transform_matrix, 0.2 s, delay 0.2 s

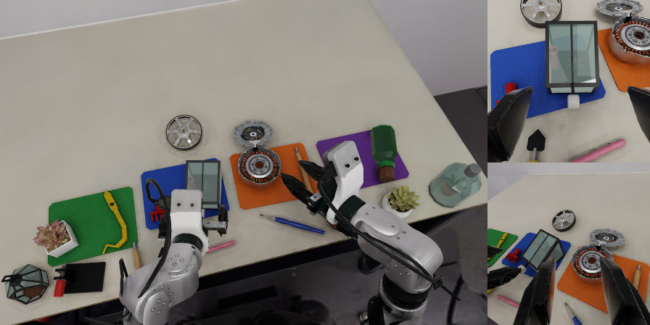R 320 -82 182, 84 48 -24, 45 -88 -18, 41. L 322 93 96, 78 -22 -58, -25 -97 3, 83. Camera 68 60 712, 47 -10 -88, -20 -98 0
right matrix: 0.299 0.450 0.841 0.320 -0.038 -0.875 0.482 -0.082 0.954 -0.176 -0.244 0.182; gripper: 0.041
left matrix: 0.570 -0.247 0.783 0.322 -0.122 -0.969 -0.217 0.093 0.812 0.028 -0.583 0.096; gripper: 0.083

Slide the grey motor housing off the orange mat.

right matrix: 0.365 0.368 0.855 0.299 0.126 -0.930 0.346 -0.037 0.922 -0.019 -0.386 0.137; gripper: 0.033
left matrix: 0.622 -0.215 0.753 0.327 -0.148 -0.976 -0.156 0.096 0.769 -0.014 -0.639 0.076
